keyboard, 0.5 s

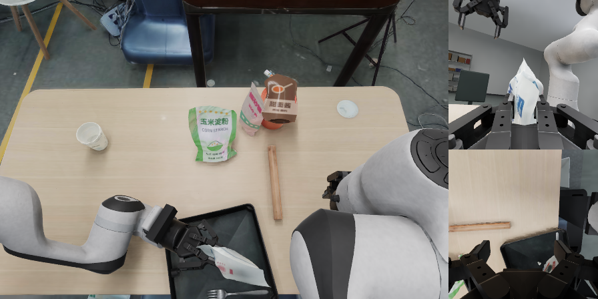R 202 562 91, 1 100 0, -4 0 -100, 85. L -18 712 30, 87 -30 -39, -44 -16 -88, 21. Camera 882, -1 92 39, 100 1 0

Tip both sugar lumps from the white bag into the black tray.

L> w1 x1
